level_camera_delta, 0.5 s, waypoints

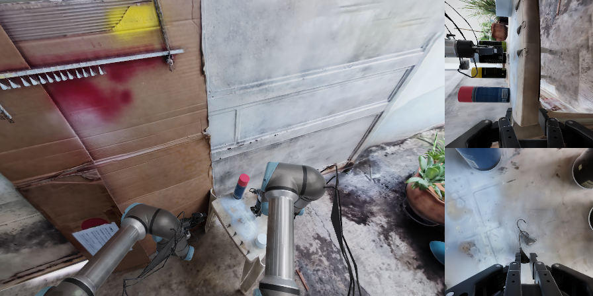R 234 1334 654, -10 99 -9, 97 12 23, 17. L -120 1327 633, 79 34 51, -29 94 -19, 46. Camera 1371, 0 73 68, 100 0 0

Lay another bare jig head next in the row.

R408492498506434503483 L500500500500500500499
